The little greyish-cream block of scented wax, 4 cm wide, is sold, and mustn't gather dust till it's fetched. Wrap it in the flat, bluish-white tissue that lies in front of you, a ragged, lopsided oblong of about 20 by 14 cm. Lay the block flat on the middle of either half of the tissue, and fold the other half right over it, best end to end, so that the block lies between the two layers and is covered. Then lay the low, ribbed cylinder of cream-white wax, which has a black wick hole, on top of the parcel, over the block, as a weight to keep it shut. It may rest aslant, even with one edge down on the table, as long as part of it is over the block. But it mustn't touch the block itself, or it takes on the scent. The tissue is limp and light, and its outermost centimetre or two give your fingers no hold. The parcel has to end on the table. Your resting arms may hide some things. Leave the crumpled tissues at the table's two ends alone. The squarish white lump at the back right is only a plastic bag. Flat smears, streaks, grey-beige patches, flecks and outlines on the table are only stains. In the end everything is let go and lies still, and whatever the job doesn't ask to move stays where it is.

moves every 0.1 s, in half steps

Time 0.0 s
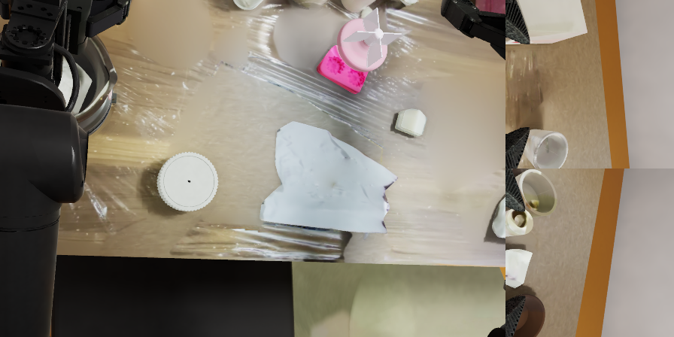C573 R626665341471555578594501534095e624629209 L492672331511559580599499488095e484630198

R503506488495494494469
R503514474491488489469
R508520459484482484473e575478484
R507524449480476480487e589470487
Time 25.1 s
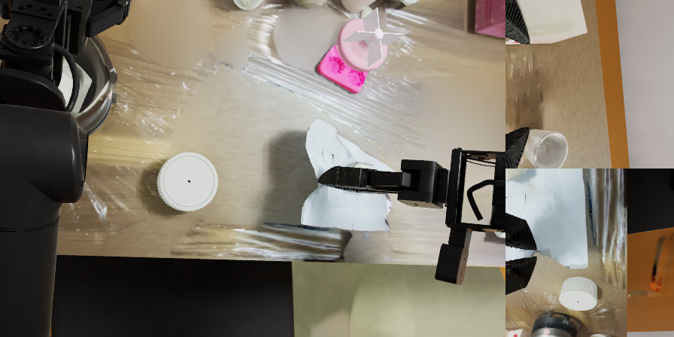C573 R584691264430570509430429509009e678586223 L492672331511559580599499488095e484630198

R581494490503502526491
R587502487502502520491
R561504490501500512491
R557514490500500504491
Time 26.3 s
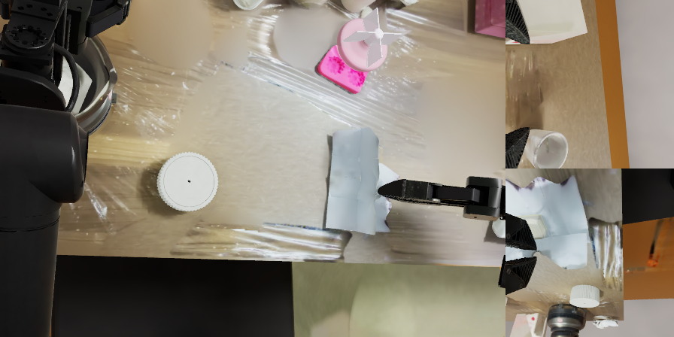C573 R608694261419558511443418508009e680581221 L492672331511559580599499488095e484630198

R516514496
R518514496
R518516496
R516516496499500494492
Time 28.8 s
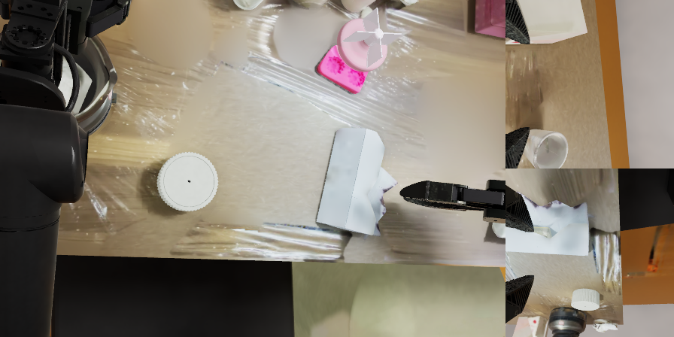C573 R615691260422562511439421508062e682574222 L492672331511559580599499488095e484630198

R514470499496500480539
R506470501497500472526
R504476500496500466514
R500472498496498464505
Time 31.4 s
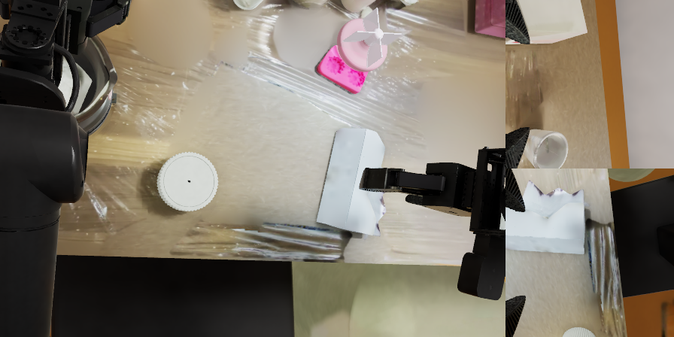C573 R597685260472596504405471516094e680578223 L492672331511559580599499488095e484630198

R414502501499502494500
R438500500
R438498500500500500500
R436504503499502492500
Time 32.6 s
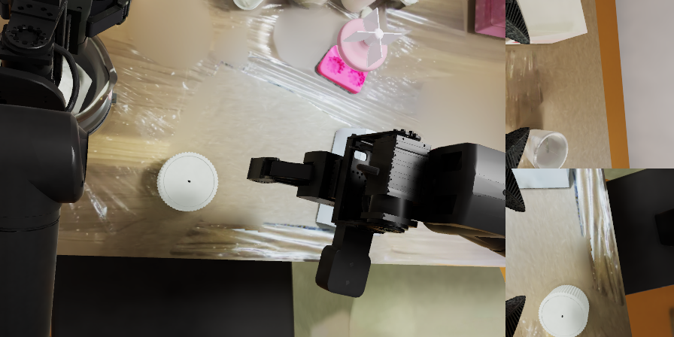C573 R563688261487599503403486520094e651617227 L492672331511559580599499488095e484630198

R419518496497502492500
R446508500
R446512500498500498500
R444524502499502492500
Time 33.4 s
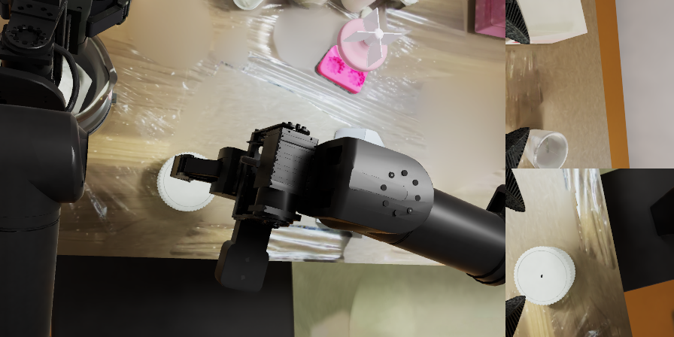C573 R542696261496600501403496522094e626626233 L492672331511559580599499488095e484630198

R466514502
R472510499500500496500
R478510500
R480508500e483496526
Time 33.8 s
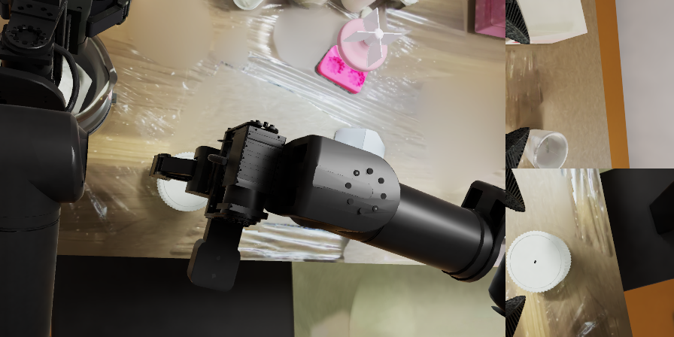C573 R536698261498600500403498523094e620627235 L492672331511559580599499488095e484630198

R486508501500500498500e489494529
R488506505
R486506503500500498500
R486506499500502498500
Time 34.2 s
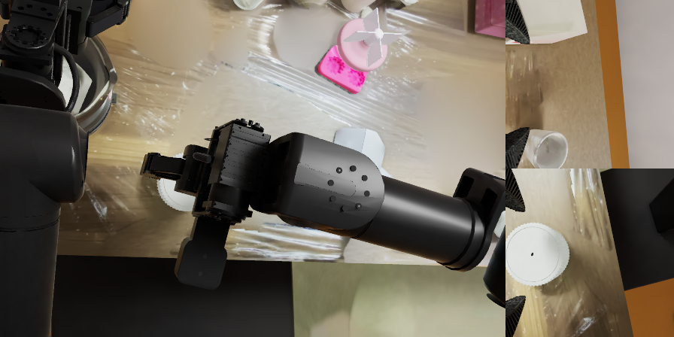C573 R534699261499600500403499523094e617626238 L492672331511559580599499488095e484630198

R490504499
R496502498e498494518
Re502494520
R505502506
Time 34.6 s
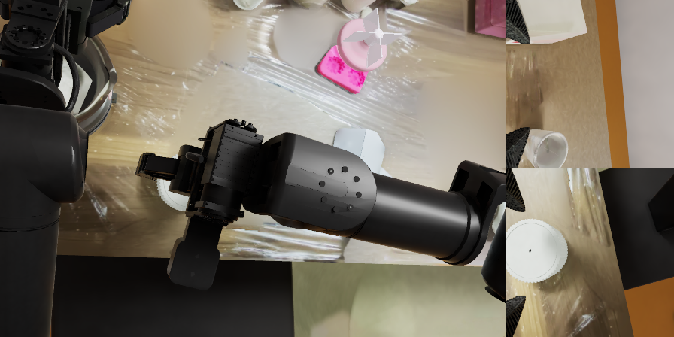C573 R533699261500600500403500524094e616626240 L492672331511559580599499488095e484630198

R502502502
hold
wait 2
R504514500
R506528501
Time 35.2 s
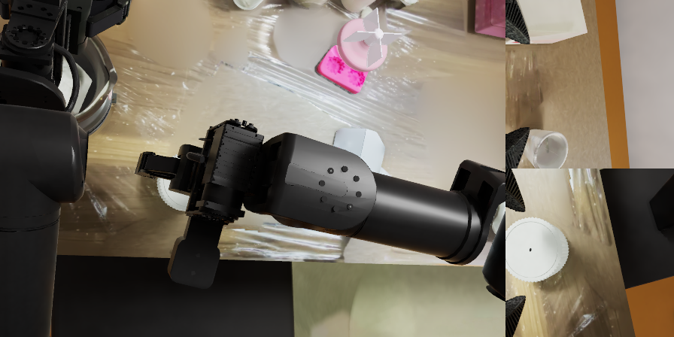C573 R533701262499600500403499524094e617626241 L492672331511559580599499488095e484630198

R510536501
R508532501
R506524499e499494514
R502520500e498494516
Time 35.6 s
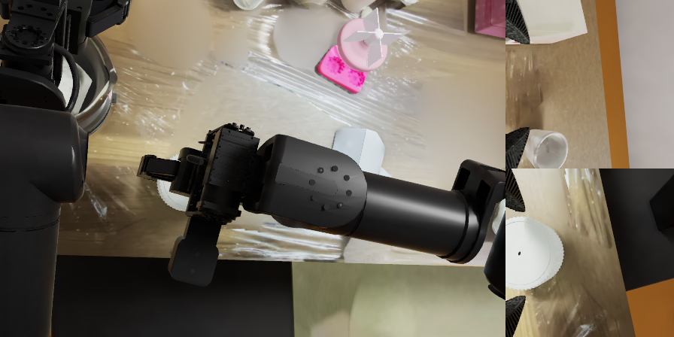C573 R534707261499600500403499524094e617625241 L492672331511559580599499488095e484630198

R503516506
R503516506
R500514502
R498514500
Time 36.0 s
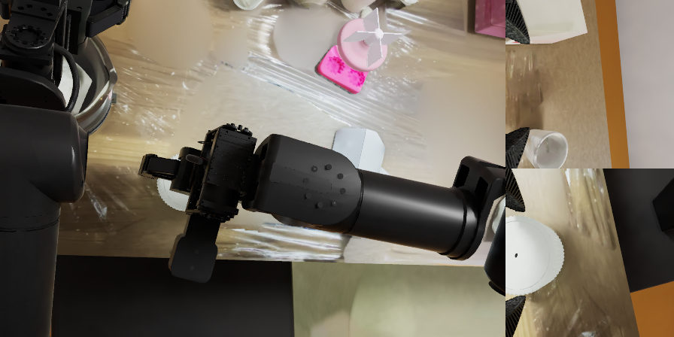C573 R535710262500600500403500524094e616625242 L492672331511559580599499488095e484630198

R498514500
R498508500
Re497496510
Re499496510
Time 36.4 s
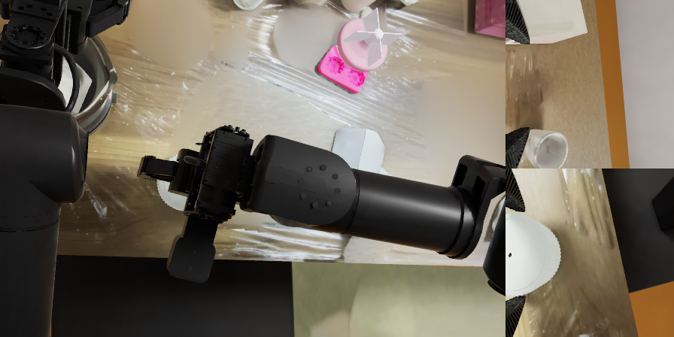C573 R534711261500600500403500524094e616625242 L492672331511559580599499488095e484630198

hold
hold
hold
hold
R500500500500500500475
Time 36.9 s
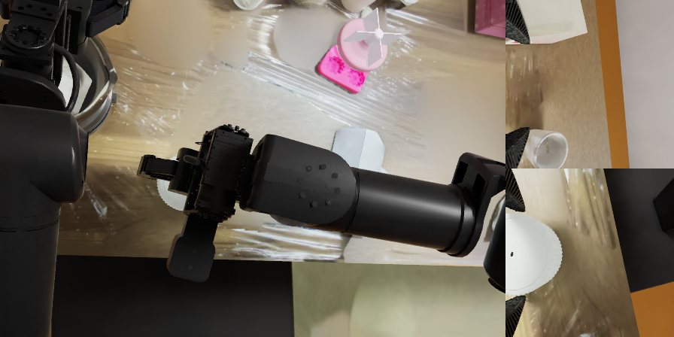C573 R534711262500600500403500524093e616625243 L492672331511559580599499488095e484630198

R500500500500500500475
R500500500500500500479
R500500500500500500484
R500500500500500500484
R500500500500500500484
R500482500
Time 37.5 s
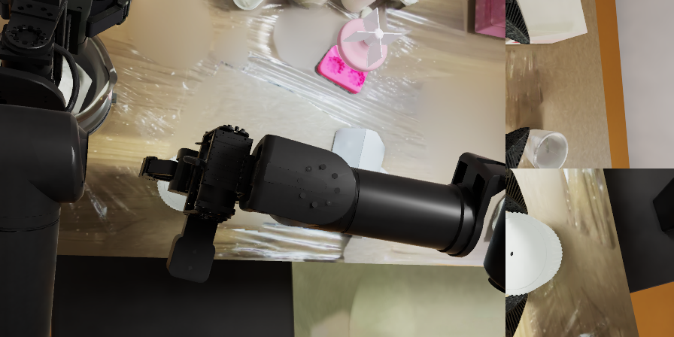C573 R534711262500600500403500523087e616625243 L492672331511559580599499488095e484630198

R500464500
R500442502500500504490
R502432504503500506490
R529442505503500506490
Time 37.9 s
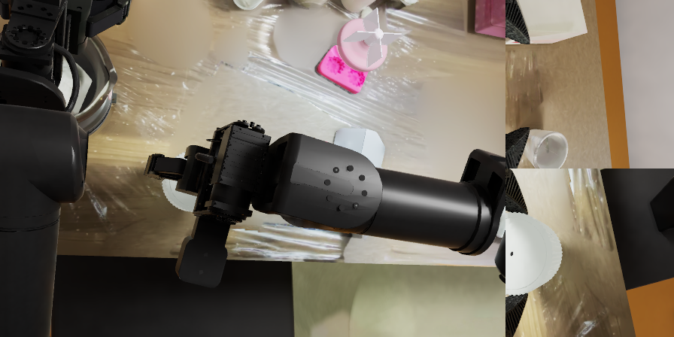C573 R535700262497600500403497523087e621624244 L492672331511559580599499488095e484630198

R553456505503500506490
R557474504e565480509
R558488500500500502490e565476507
R565494505502498504490
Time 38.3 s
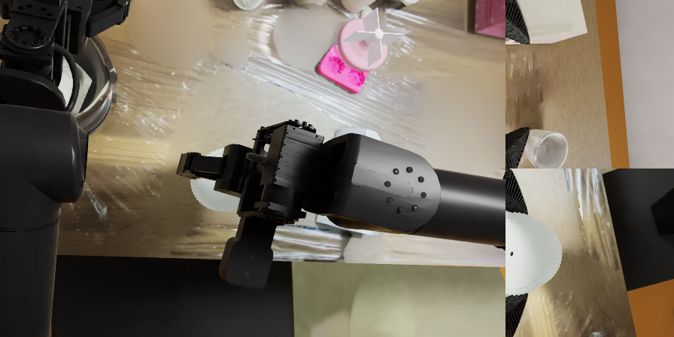C573 R546695262494600501403494523087e633620244 L492672331511559580599499488095e484630198

R579498508502500504490
R549500503
R550500501
R558496500500498504490
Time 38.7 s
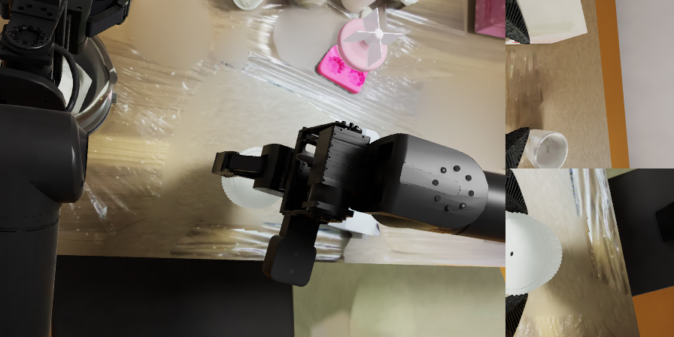C573 R557695263492600502403491523087e645615243 L492672331511559580599499488095e484630198

R579498504
R550500501
R548500501500500502490
R558498500
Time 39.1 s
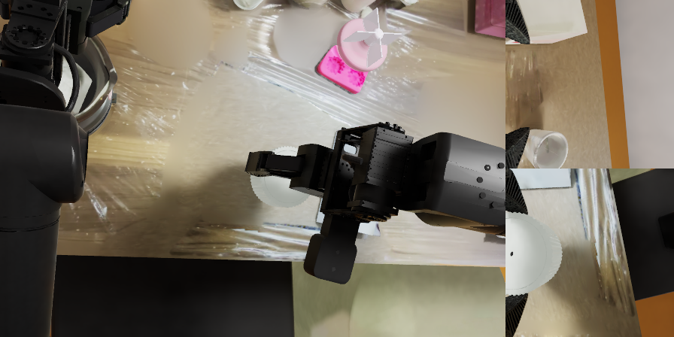C573 R568695264490599503403489523087e655609240 L492672331511559580599499488095e484630198

R583500503500502502490
R548498501
R550498501
R558496500500498504490
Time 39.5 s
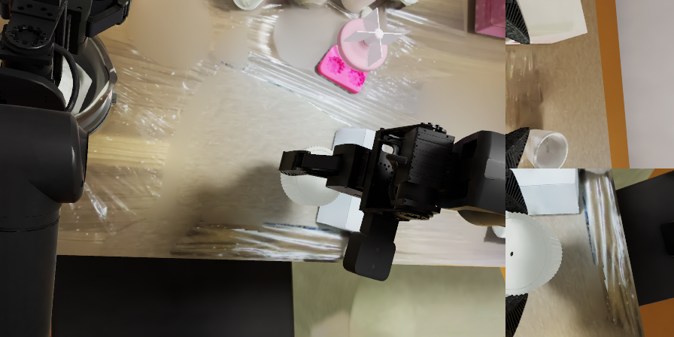C573 R579694265487599503404487523087e664601237 L492672331511559580599499488095e484630198

R581500504
R552500501
R548498501500500502490
R552496501
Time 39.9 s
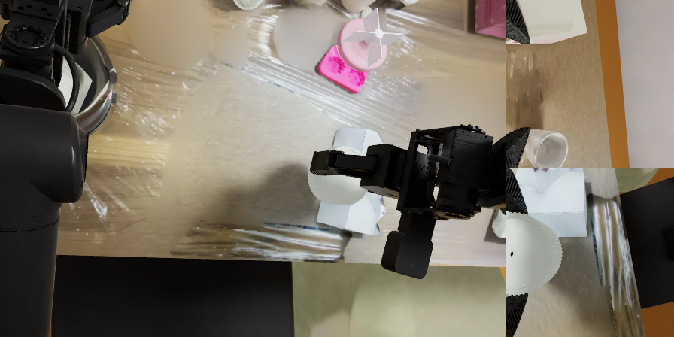C573 R590694265485599503404484523087e671593234 L492672331511559580599499488095e484630198

R573500503502502500490
R552500501
R540510498
R526516499500498502490
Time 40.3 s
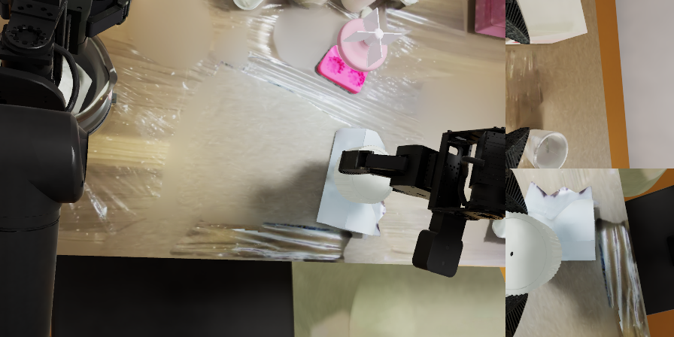C573 R599695266484599504404483523087e676586232 L492672331511559580599499488095e484630198

R524518500
R522516498
R516512496
R514512497
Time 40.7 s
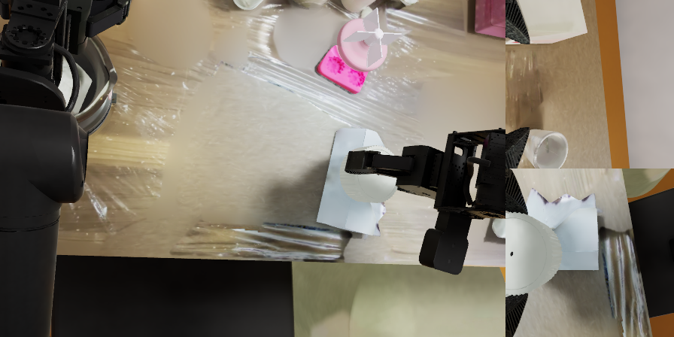C573 R603698266483598505404483523087e677585231 L492672331511559580599499488095e484630198

R514512497
R516512496
R514510497
R508506497
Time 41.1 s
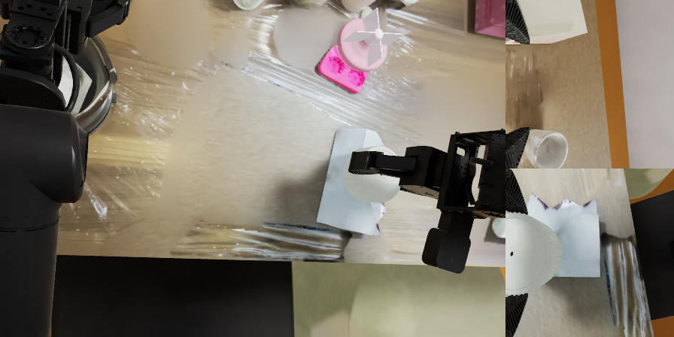C573 R605700267483599505404483523087e677584231 L492672331511559580599499488095e484630198

R504502496
R502500496
R502502496
R500502496
R500500496
hold
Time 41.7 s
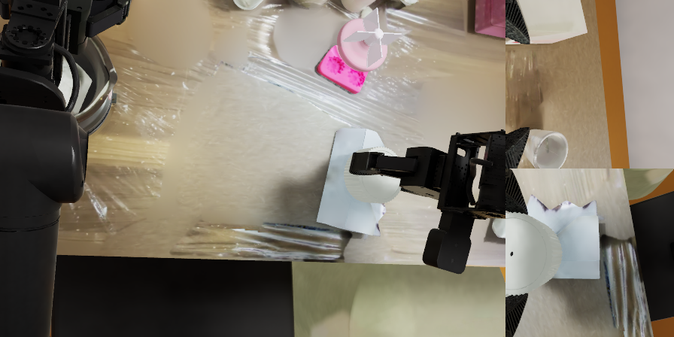C573 R605700266484599504404483523087e677584231 L492672331511559580599499488095e484630198

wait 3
R500504500
R500508500
R500512500
R498514500
R498512500
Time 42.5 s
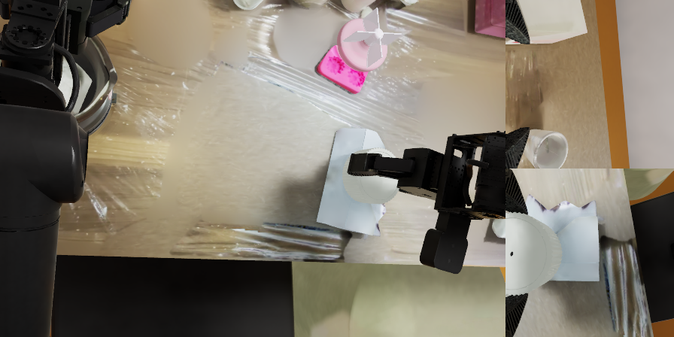C573 R605702266484599504404483523087e676585231 L492672331511559580599499488095e484630198

R498510500
R500510500
R500510500
R498510500
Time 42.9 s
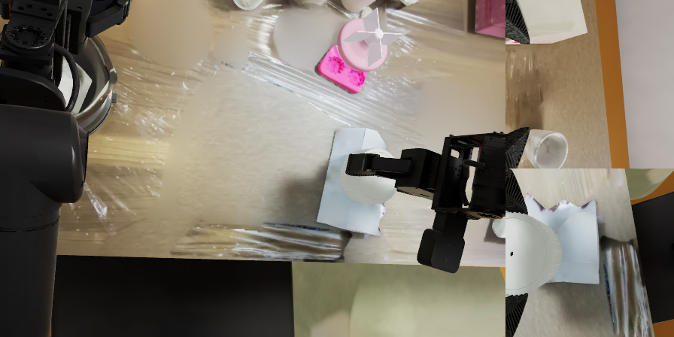C573 R606703266484599504404483522087e676586231 L492672331511559580599499488095e484630198

R500500500
R500500500
hold
hold
R500500500500500500514
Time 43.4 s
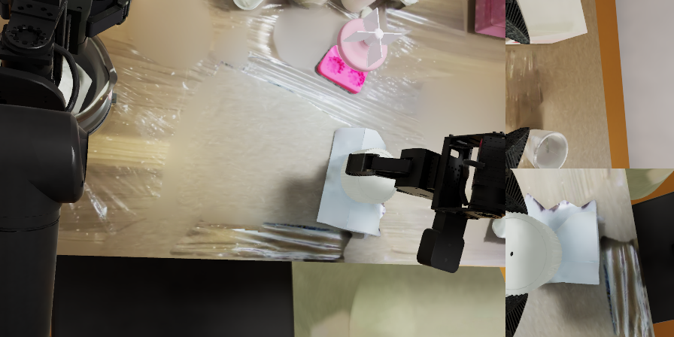C573 R606703266484599504404483522087e676586231 L492672331511559580599499488095e484630198

R500500500500500500508
R500502500500500500507
hold
hold
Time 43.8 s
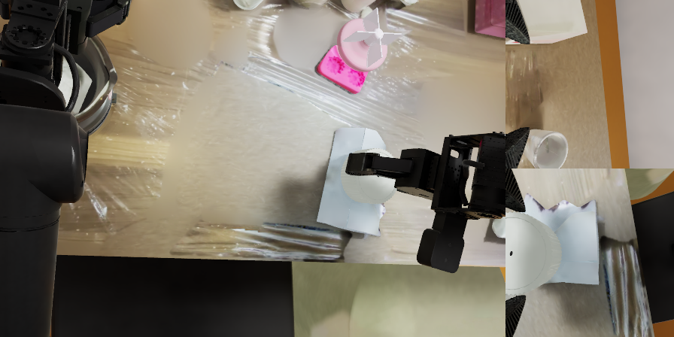C573 R606703266484599504404483522094e676586231 L492672331511559580599499488095e484630198

hold
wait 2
R502482500
R506466499
R512446503
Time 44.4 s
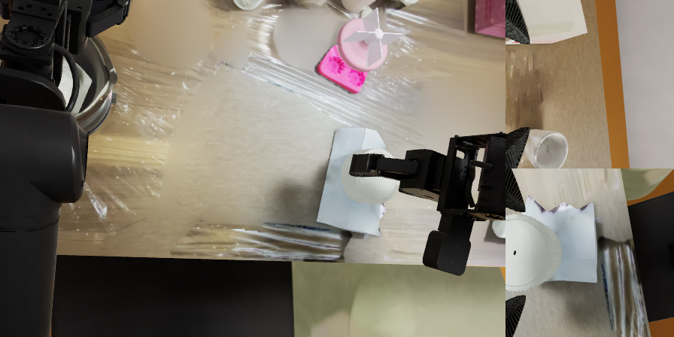C573 R606699265483599504404483523094e677583231 L492672331511559580599499488095e484630198

R517434504
R536420518
R554412533
R569410547
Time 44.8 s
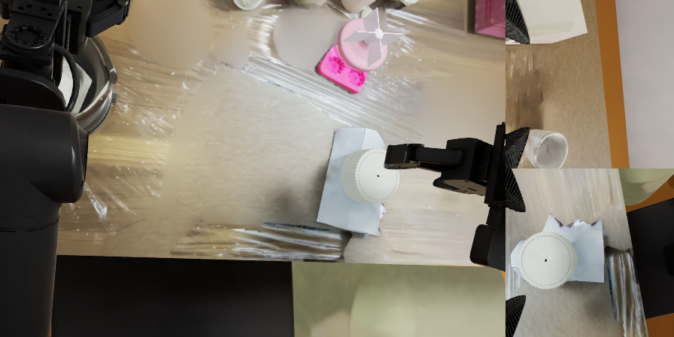C573 R613684268483599502404483523094e682570228 L492672331511559580599499488095e484630198

R569410549
R546446533
R518480520
hold
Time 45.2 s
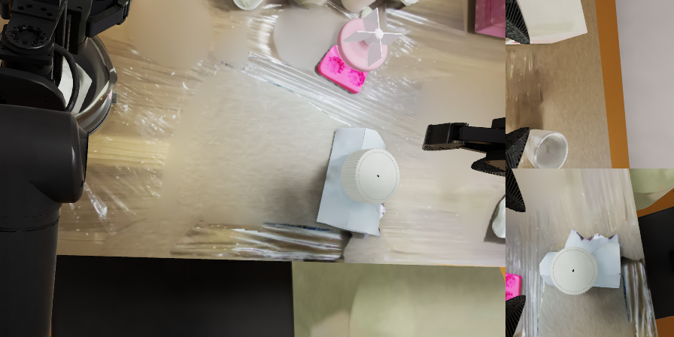C573 R620675273484599504404483523094e683561226 L492672331511559580599499488095e484630198

hold
hold
hold
hold
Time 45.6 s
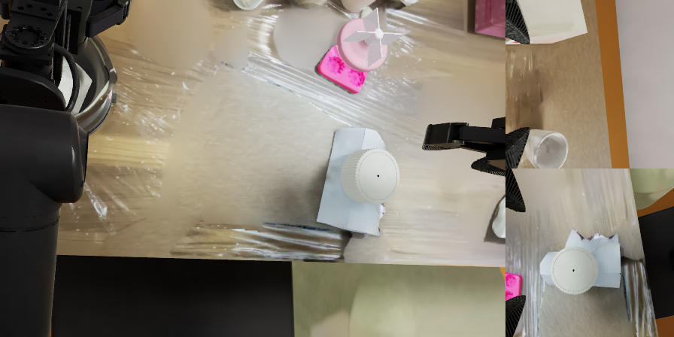C573 R620675273484599504404483523094e683561226 L492672331511559580599499488095e484630198

hold
hold
hold
hold
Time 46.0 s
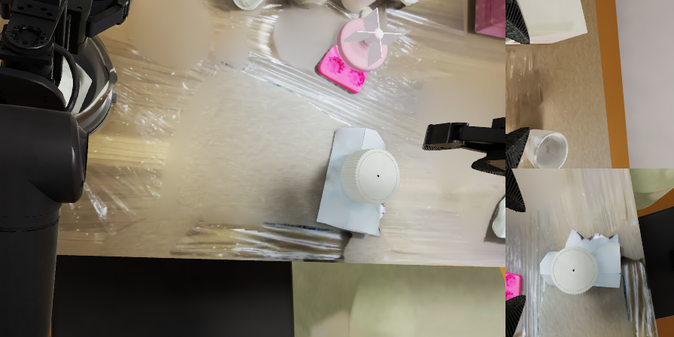C573 R620675273484599504404483522094e683561226 L492672331511559580599499488095e484630198

hold
hold
hold
hold
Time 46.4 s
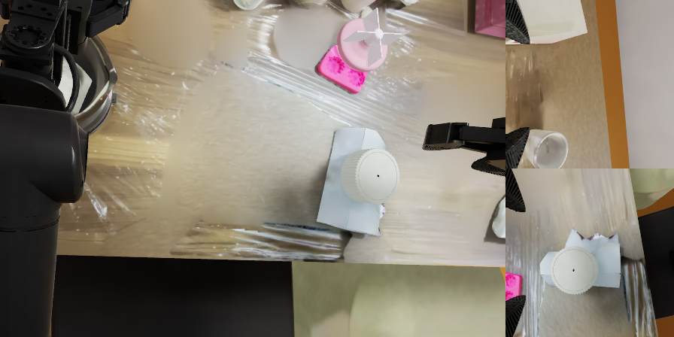C573 R620675273484599504404483523094e683561226 L492672331511559580599499488095e484630198

done
